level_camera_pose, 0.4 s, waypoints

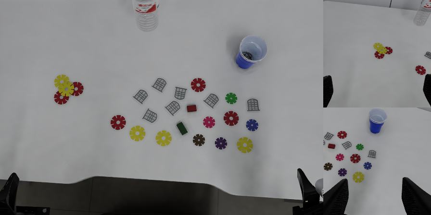R 270 572 30, -7 69 72, 97 -13 21, 56. L -322 621 20, 10 54 84, 99 -11 -4, 100. Camera 874, 0 97 24, 100 0 0
R567643257493569572597487521056 L420655255510554584599489496100

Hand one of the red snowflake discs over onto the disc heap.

R540641286481585549583487554055
